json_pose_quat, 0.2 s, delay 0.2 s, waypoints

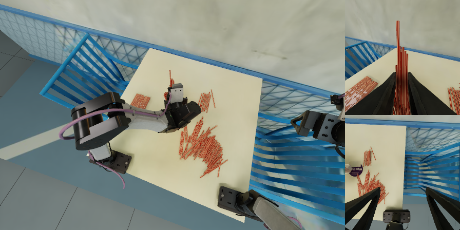R 275 -356 317, 46 -1 -89, 0 -100 1, 90. L 373 113 156, 88 45 -17, 45 -89 -4, 22. Camera 40 12 699, 36 11 -93, 29 -96 0
{"right": {"position": [0.275, -0.356, 0.317], "rotation": [0.004, 0.971, 0.001, 0.238], "gripper": 0.090}, "left": {"position": [0.373, 0.113, 0.156], "rotation": [0.164, -0.746, -0.164, -0.625], "gripper": 0.022}}

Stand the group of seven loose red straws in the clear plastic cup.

{"left": {"position": [0.362, 0.108, 0.151], "rotation": [0.168, -0.709, -0.171, -0.664], "gripper": 0.019}}
